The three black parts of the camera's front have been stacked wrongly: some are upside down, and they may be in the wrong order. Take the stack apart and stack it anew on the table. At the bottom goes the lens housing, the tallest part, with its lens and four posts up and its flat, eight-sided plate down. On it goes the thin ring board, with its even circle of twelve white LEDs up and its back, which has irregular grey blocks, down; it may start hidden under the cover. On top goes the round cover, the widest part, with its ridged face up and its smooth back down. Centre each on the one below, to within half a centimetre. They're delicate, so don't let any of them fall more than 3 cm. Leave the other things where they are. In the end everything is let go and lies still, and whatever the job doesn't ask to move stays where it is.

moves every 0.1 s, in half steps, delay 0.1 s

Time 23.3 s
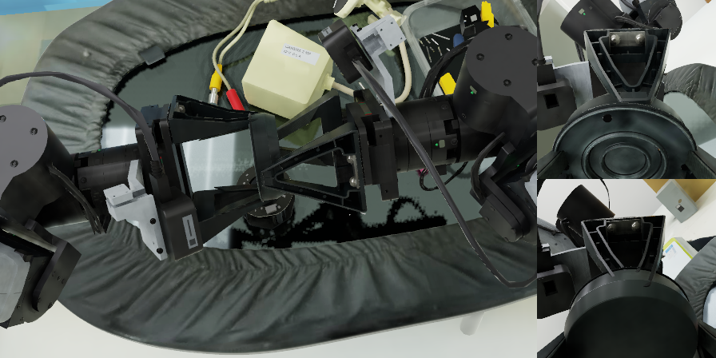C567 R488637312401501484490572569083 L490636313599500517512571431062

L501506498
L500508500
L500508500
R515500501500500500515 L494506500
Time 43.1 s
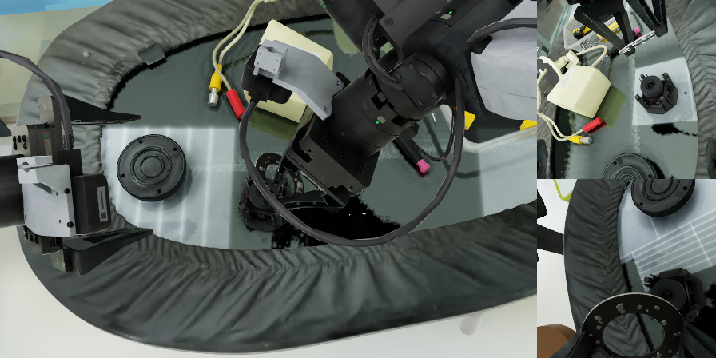C567 R490653313428566478523552582054 L464645312586541530506549413097

R480426497488508570500 L550458503531520466500
R482424496490508571500 L550460503531518466500
R484420497492508571500 L547462504530518468500
R485416499492506569500 L545462503530518468500
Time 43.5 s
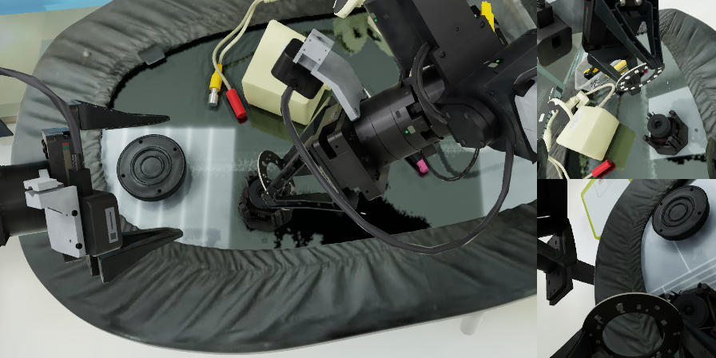C567 R490650312414546480517564575054 L471643310593527526507557418097

R487420500499502557500 L533462508526512475500
R489418502503502552500 L529462508525510477500
R492424499504500548500 L525462507524508481500
R498438495504500544500 L524470504521508482500
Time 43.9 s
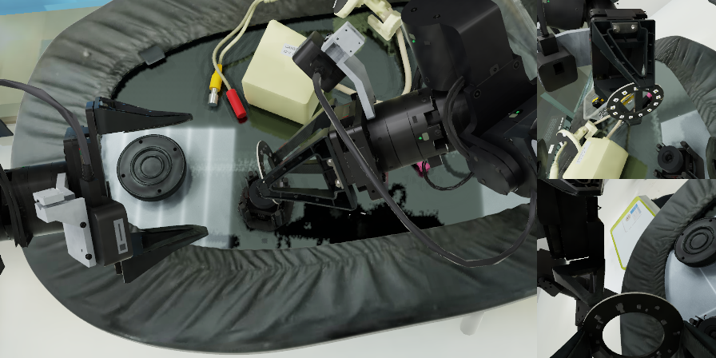C567 R488645312405526482507571570054 L475640310597514521508563423097

R500446494503500539500 L523474502521508484500
R501458496505500529500 L516478503517504489500
R504460495505500527500 L516480503515504488500
R506462496505502529500 L516480503515504488500
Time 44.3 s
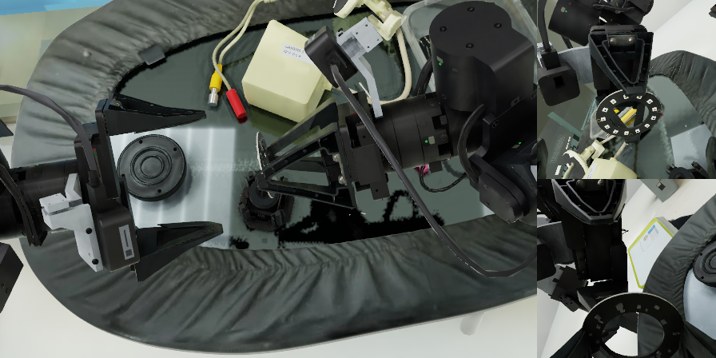C567 R488641313402514484499573568054 L478638310598507518509567427097

R507468492503502529500 L518486502513504488500
R507474492503500522500 L512488502510502491500
R506468494509500518500 L507486505509500493500
R506468494512500515500 L502488505508498494500
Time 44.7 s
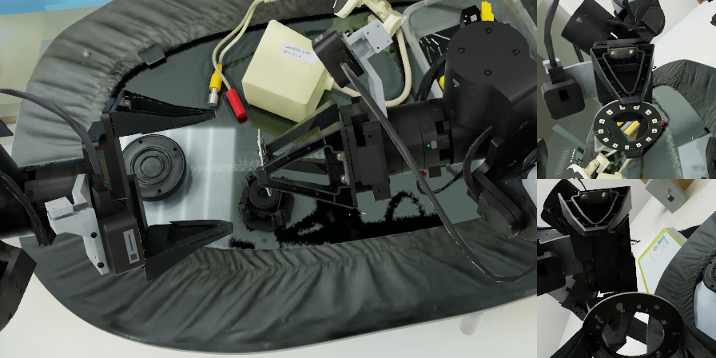C567 R488640313401506485494575566054 L480637309599502515510569429097

R507476492511498512500 L502494505
R507482492507498509500 L502498505
R507486492508498507500 L502502507
R507490492506498506500 L502502507
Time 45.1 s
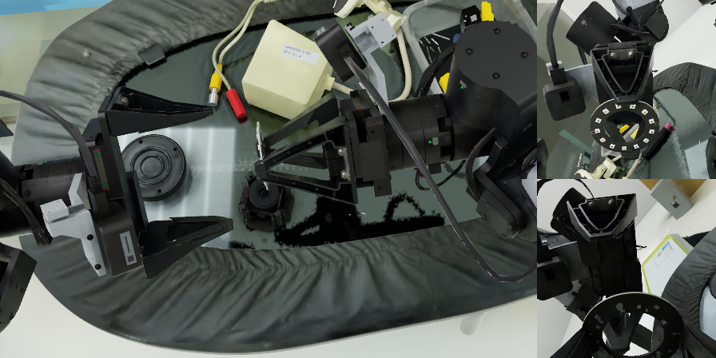C567 R487638313401504485493574566054 L480636309599500515511571430097

R507490492508498507500 L502504507
R507490492508498507500 L502504507
R507492492509500505500 L502504507
R507492492507498505500 L502504507
